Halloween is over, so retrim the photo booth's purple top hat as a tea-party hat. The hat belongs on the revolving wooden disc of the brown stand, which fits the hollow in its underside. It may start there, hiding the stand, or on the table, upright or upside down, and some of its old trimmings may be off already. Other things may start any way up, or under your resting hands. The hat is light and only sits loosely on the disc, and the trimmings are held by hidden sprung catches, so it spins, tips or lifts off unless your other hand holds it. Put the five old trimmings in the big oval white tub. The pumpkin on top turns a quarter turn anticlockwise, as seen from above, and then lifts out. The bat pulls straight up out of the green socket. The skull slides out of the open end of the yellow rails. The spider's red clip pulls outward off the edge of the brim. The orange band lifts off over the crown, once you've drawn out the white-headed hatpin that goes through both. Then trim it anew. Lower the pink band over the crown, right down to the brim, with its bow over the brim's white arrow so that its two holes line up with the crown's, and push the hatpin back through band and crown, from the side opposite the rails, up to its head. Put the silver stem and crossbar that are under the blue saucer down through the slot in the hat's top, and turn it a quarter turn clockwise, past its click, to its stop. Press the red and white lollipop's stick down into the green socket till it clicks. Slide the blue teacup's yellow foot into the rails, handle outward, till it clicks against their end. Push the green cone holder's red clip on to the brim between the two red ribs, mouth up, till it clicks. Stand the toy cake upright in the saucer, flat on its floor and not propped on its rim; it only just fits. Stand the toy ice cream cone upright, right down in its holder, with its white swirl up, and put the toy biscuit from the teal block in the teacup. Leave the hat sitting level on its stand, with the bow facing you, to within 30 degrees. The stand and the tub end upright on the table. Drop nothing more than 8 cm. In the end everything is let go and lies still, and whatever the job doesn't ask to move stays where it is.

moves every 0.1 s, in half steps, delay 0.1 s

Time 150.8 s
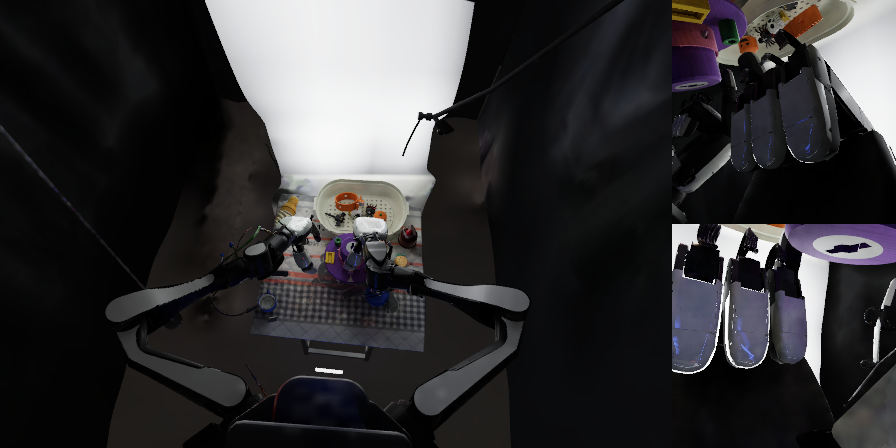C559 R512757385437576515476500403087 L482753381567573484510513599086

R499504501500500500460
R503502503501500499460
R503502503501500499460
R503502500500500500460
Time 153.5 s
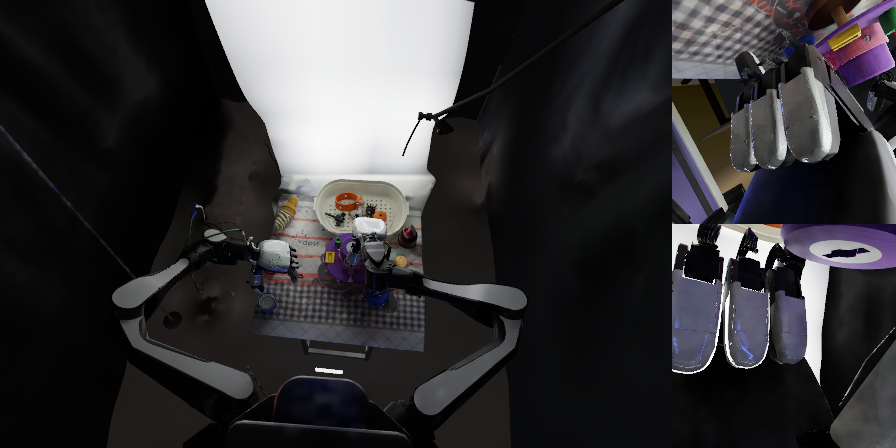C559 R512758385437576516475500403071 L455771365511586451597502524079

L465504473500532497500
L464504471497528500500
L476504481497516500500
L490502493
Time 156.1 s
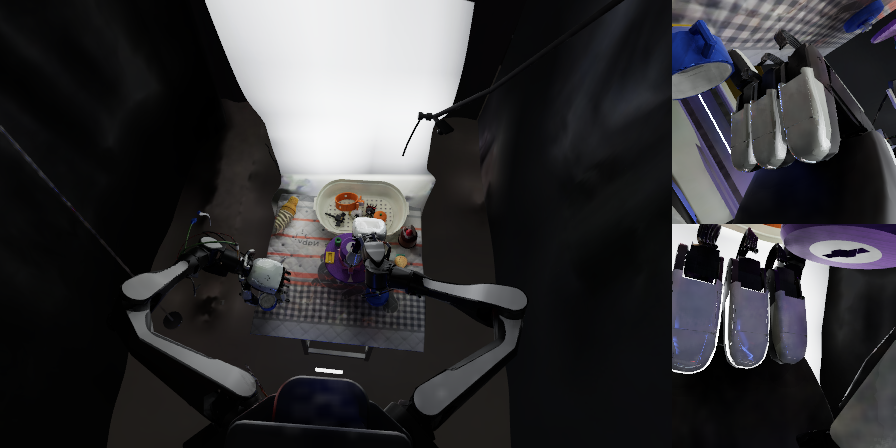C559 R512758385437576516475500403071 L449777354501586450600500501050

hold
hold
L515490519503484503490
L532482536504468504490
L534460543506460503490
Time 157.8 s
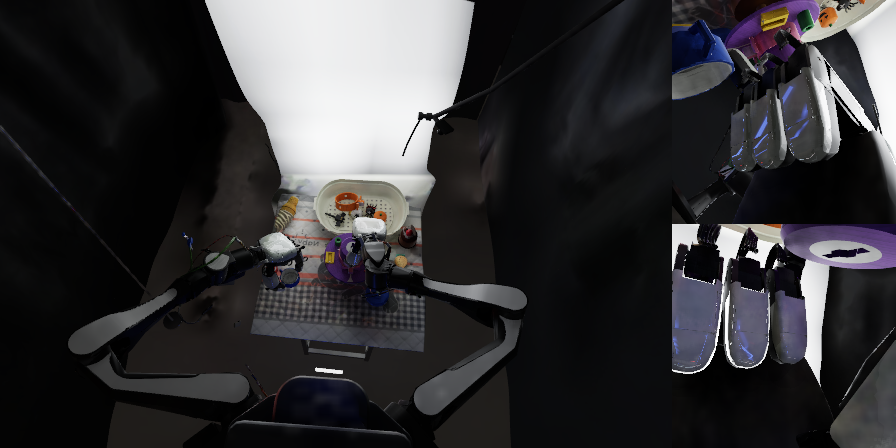C559 R512758385437576516475500403070 L467754363546581465560501580050

L586508494503464497490
L562508489500480497490
L559510492500480500490
L561516502501468501490
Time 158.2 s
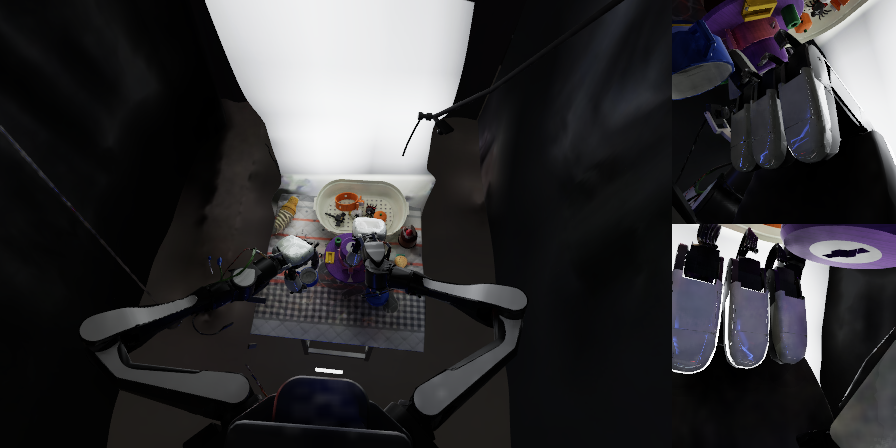C559 R512758385437576516475500403070 L480755363553581477541499591050

L562522509501462504490
L562526503500466508490
L551526512498474510490
L538520519497482508490
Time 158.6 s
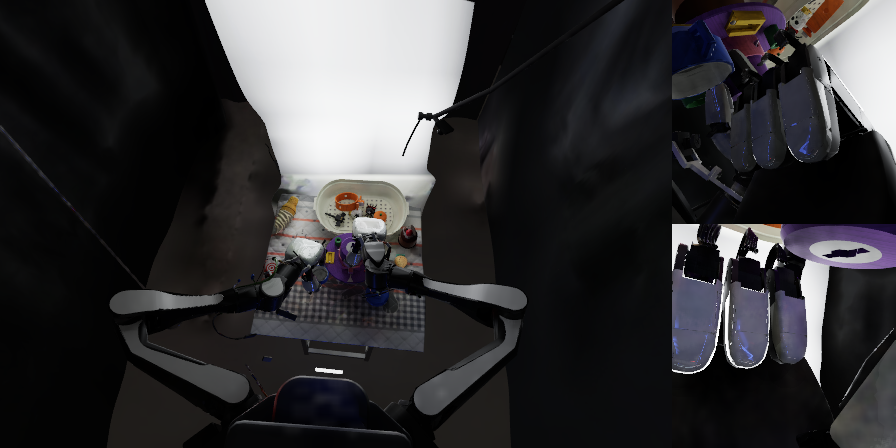C559 R512758385437576516475500403070 L487759366553584492516499599050

L529512524499486507490
L517508523500490506490
L513504519
L510502516
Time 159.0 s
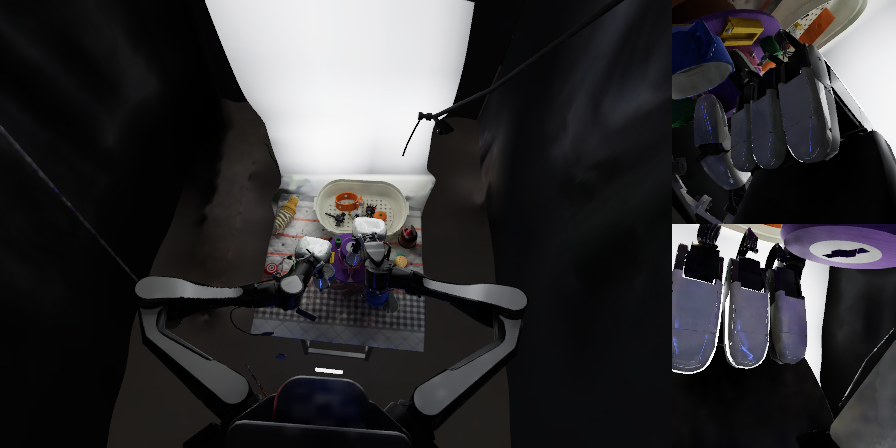C559 R512758385437576516475500403070 L491762370549587496507501600050

L505502517
L503502517
L503502517
L503502517
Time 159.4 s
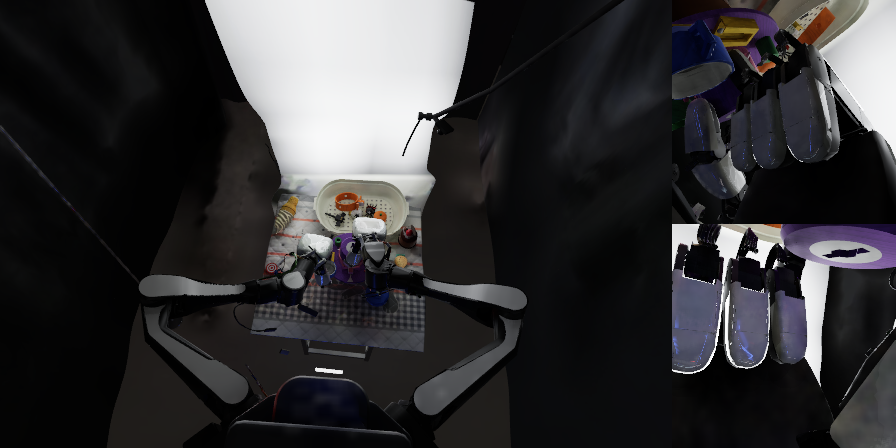C559 R512758385437576516475500403070 L492762373549587495507501600050

L504500513
L504500507
hold
hold
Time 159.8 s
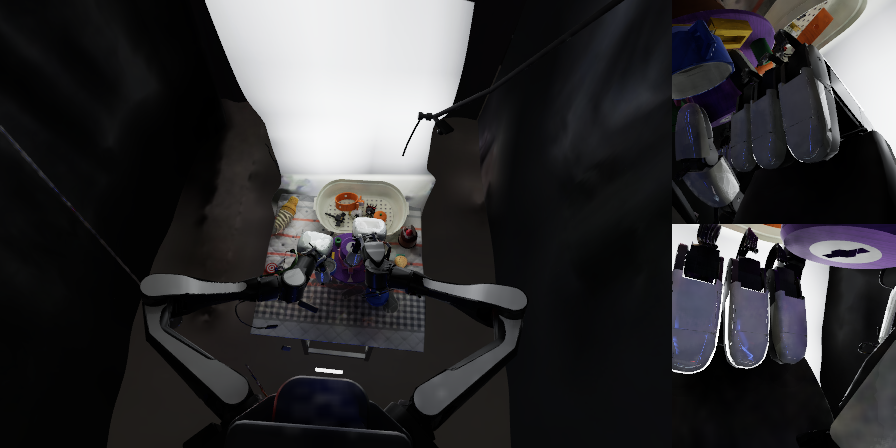C559 R512758385437576516475500403070 L492763375549587496507501600050

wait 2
L503498503
L503498506
L503500509501502501490
L501500510
L501500510
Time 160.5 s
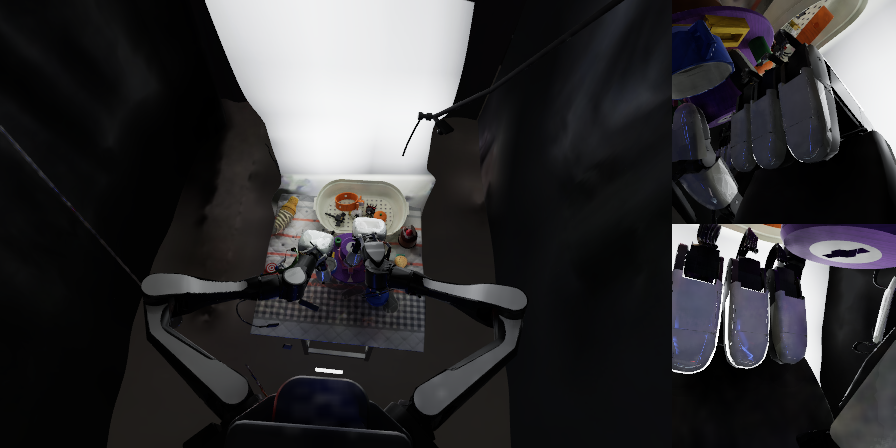C559 R512758385437576516475500403070 L492763376549587496508501600050

L503500509503502500490
L503500511
L503502514
L501502516
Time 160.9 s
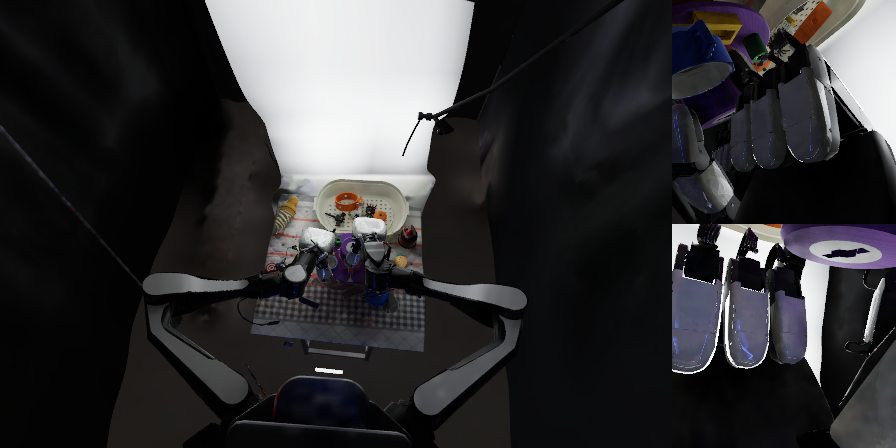C559 R512758385437576516475500403070 L493763378549587496509499600050

L500502517
L501500518
L500500523
R500500497 L500500525
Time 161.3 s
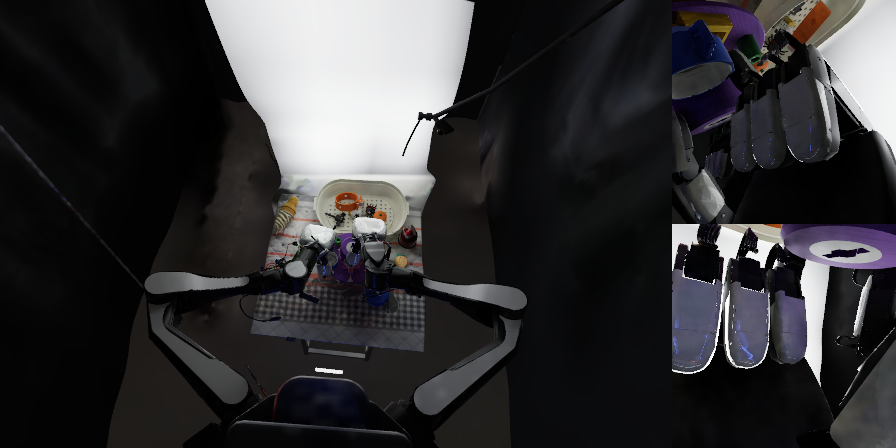C559 R512758385437576516475500403070 L493763381549587496509500600050

R500500497500498500490 L501500524
L500500517
R499500496499496499490 L500502514
R497500494 L501502516
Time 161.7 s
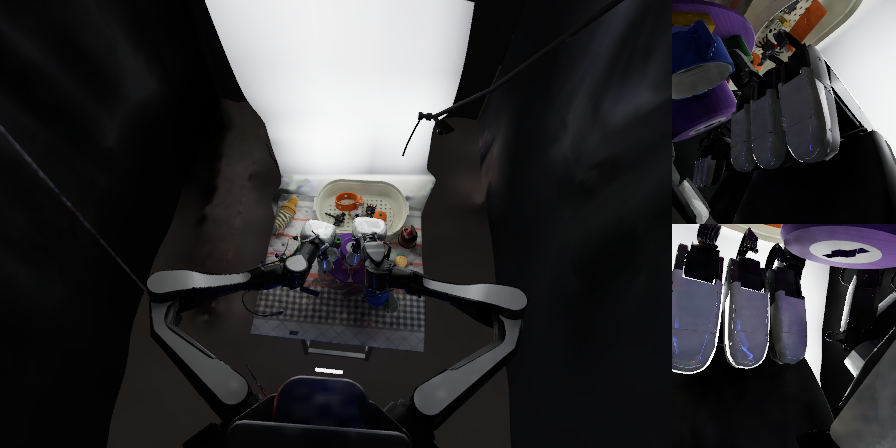C559 R512758385437576516476500403070 L493763384549587496509500600050

R497500494500494500490 L501500518
R497500494 L500500511
R497500494 L500500506
R496500499500502500490 L497498500
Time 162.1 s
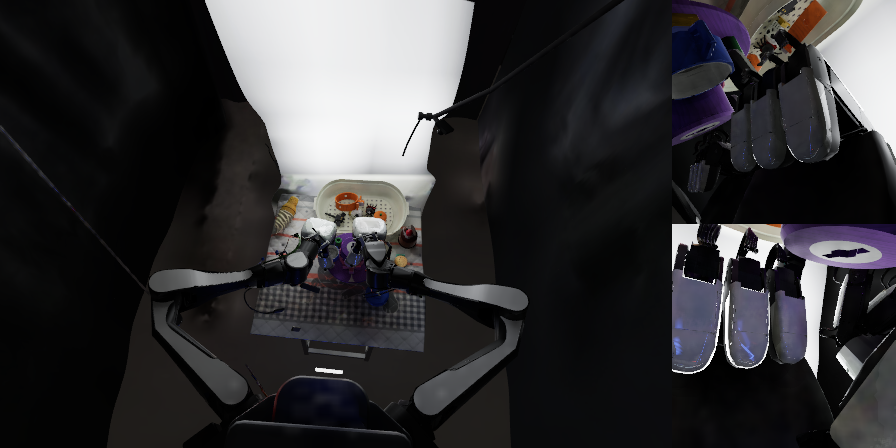C559 R512758385437576515477501403070 L494763386549587495509500600050

R497500503500504500490 L496498496
L497500497
hold
hold
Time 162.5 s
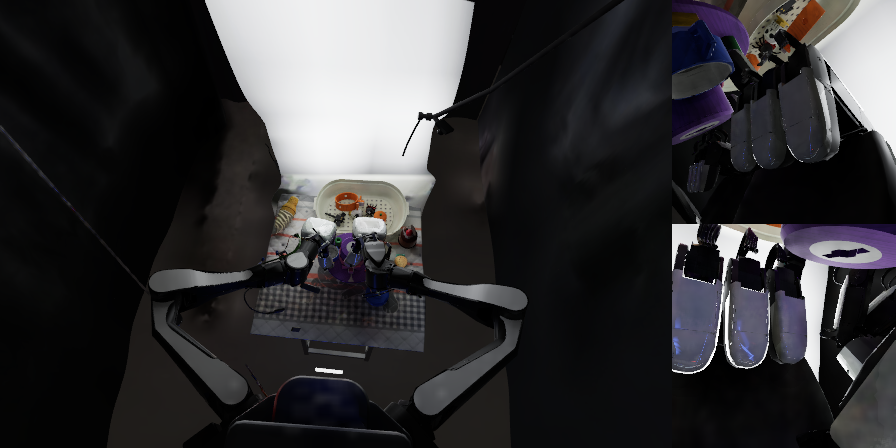C559 R512758385437576516476501403070 L494763386549587496509500600050

hold
L497500500500500500530
L497500500500500500530
L482476501500500500526
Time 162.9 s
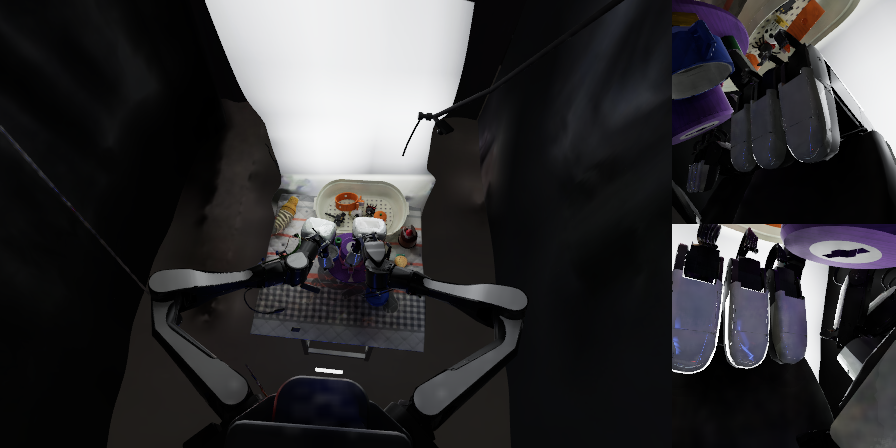C559 R512758385437576516476500403070 L494763386549587496509499600054

L467450501499500501515
L453446509503504503510
L446454519506510506507
L443494525507524513500
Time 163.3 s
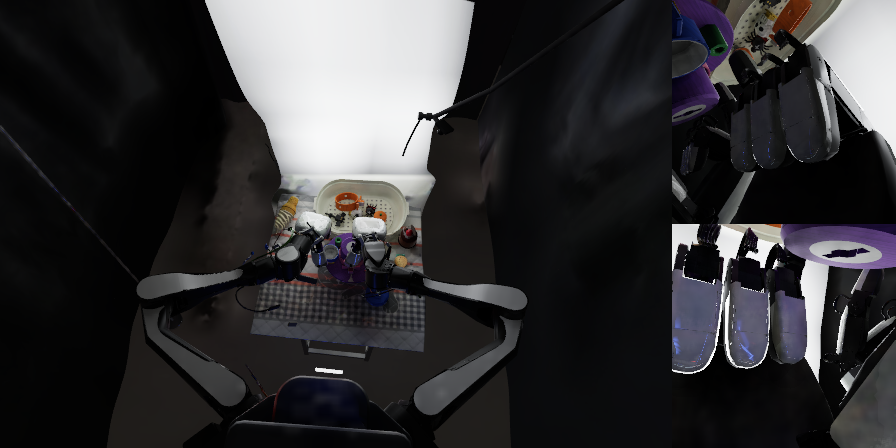C559 R512758385437576516476501403070 L488756387546589495513499599067

L446522533511536517500
L447540538515544521496
L444548538515548524500
L449546533515552524500
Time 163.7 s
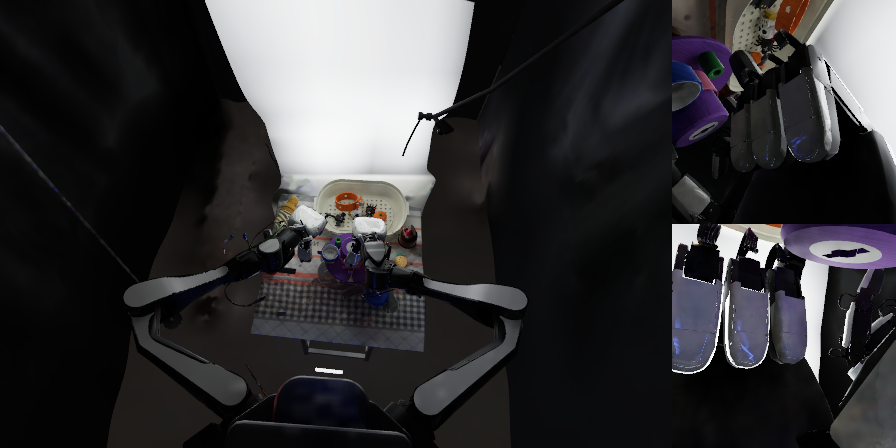C559 R512758385437576516476501403070 L481758391535594493536494593068

L454544528515552521500
L457540519517552520494
L456538515517554520494
L460532508515554519493
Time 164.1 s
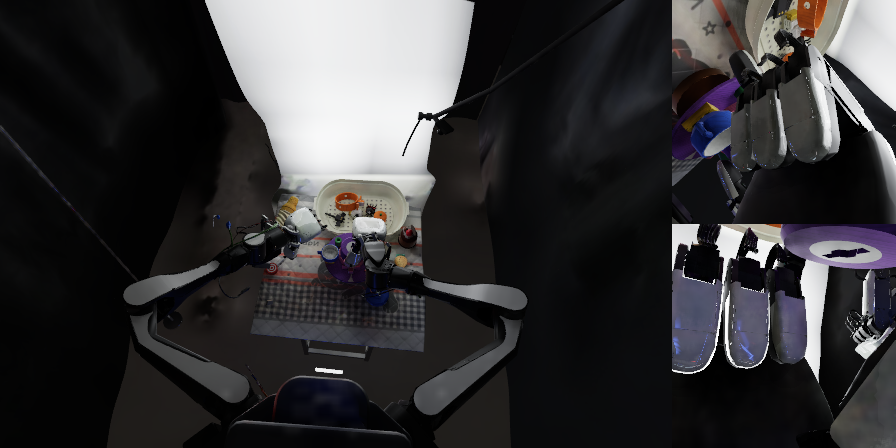C559 R512758385437576516476501403070 L473767397514599497573492568067

L459530504517556517495
L460526497515558516500
L462526490513556513500
L459522484513558510500
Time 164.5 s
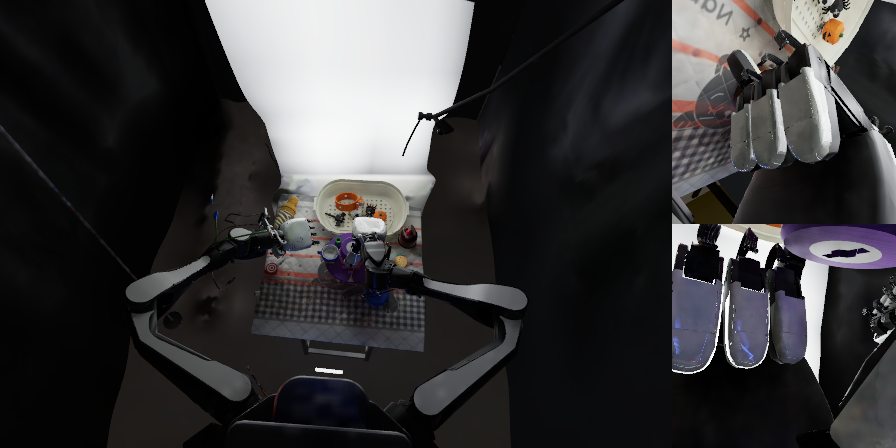C559 R512758385437576516476501403070 L466772397503600506594495533062

L459520476511558509500
L455516466510558507500
L452512460507558504500
L451508456503552503500
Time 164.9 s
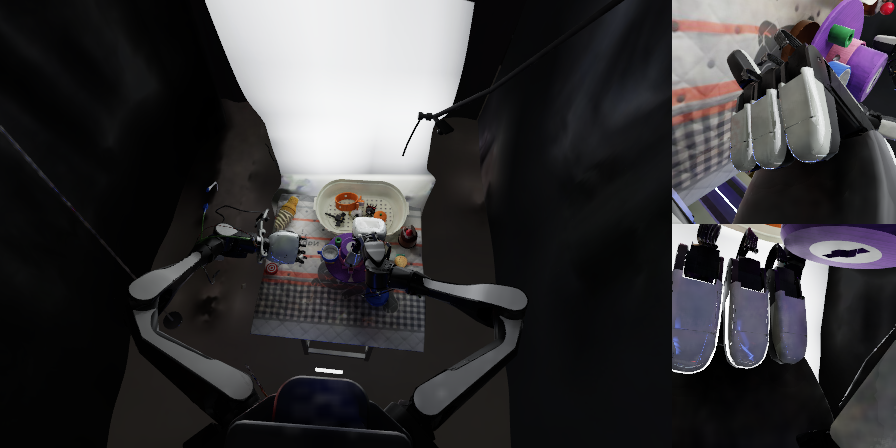C559 R512758385437576516476501403070 L458775392502599516600499492062

L448504456501544501500
L454500459500536500500
L457498461499532499500
L469496480499516499500
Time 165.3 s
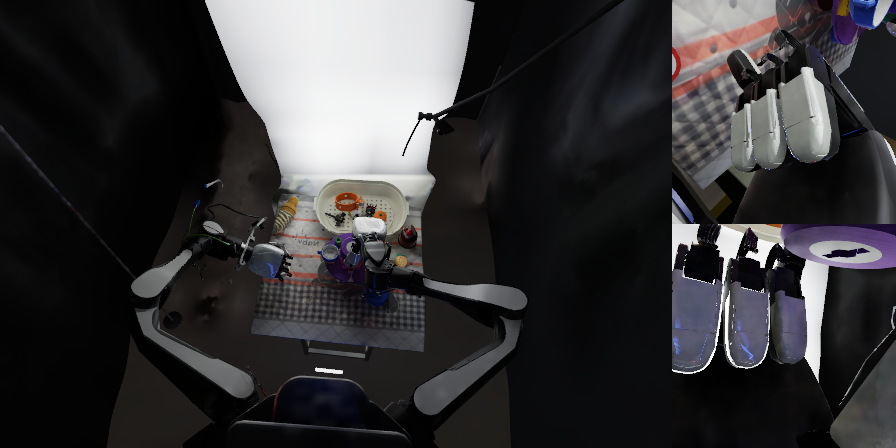C559 R512758385437576516476501403070 L451776383507598516593500463062

L483498494
L493500501
L499500501
hold
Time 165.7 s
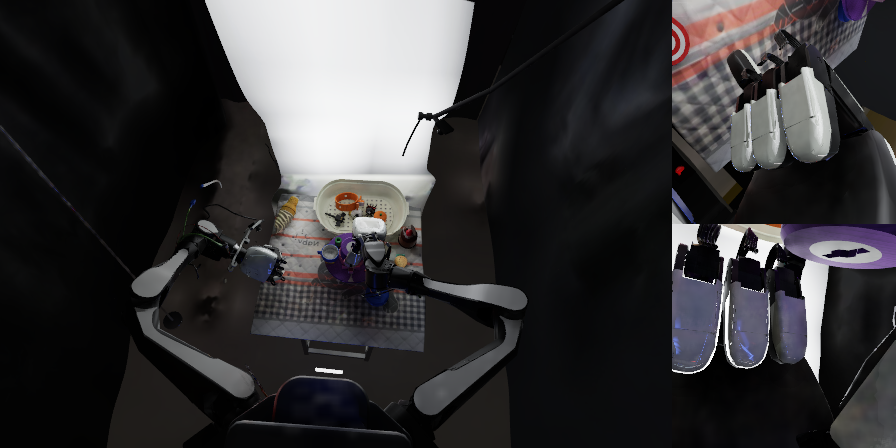C559 R512758385437576516476501403070 L448776381508598515591499458062

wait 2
L500514503500496500500
L500530506500492500500
L499538504500494503500
L503540503
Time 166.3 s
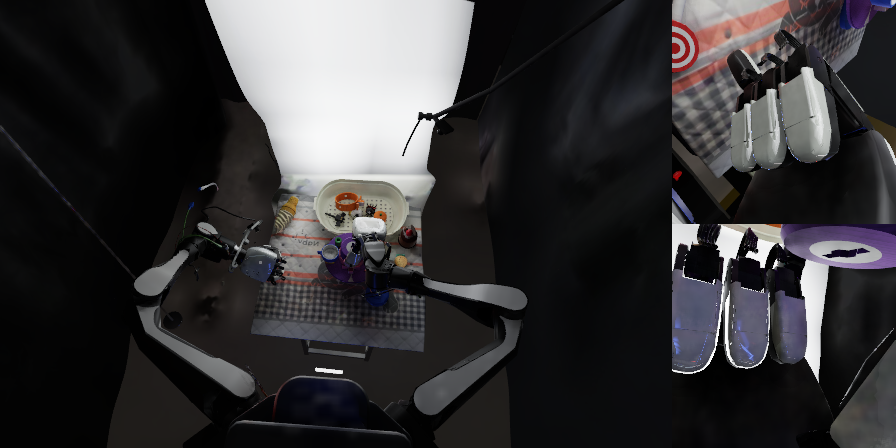C559 R512758385437576516476501403070 L447778382507598516592500461062

L506534503
L506530503
L504522501
L503512500499500499460
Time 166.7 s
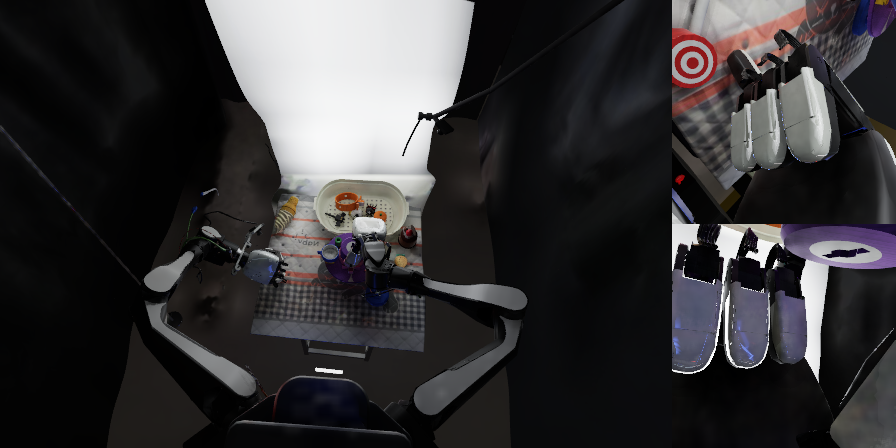C559 R512758385437576516476501403070 L448784383506599516592500462062

L503504500499500499460
L501504499500500500460
L503502500500500500471
L503502497500500500471
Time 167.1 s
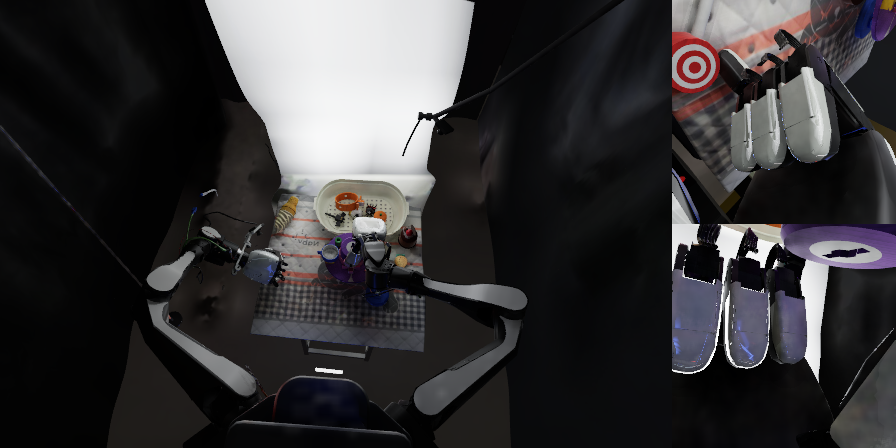C559 R512758385437576516476501403070 L447785384506598516593500462034

L503500497500500500471
L503484497
L501468499
L503474500
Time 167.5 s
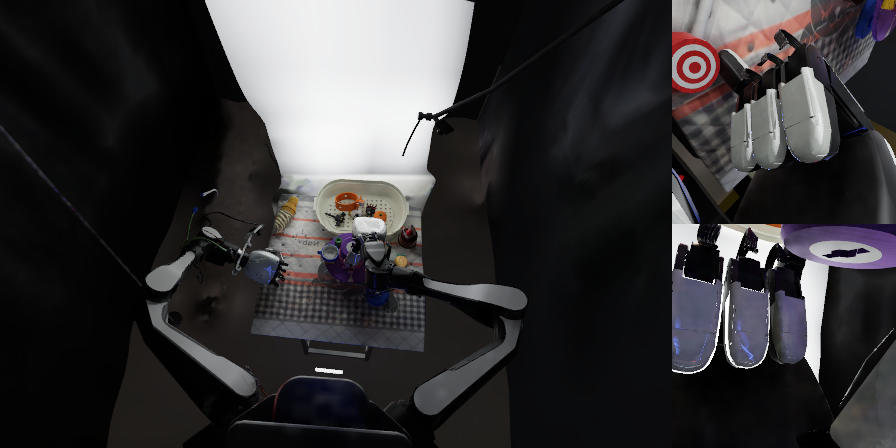C559 R512758385437576516476501403070 L447784383505599515593501462034

L500484503
L500496500
hold
hold
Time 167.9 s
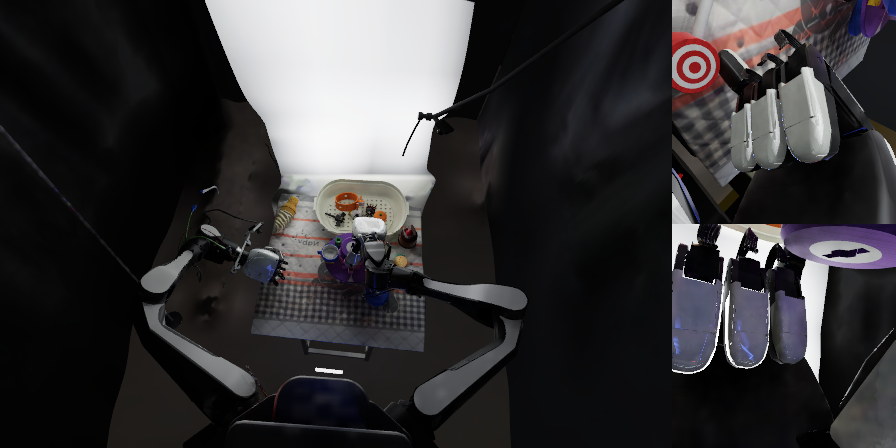C559 R512758385437576516476501403070 L448782383506599516593500462034

L514490503489488500490
L527480505476476501490
L555444508470468493490
L573416506468466487490
L576396504466466483490
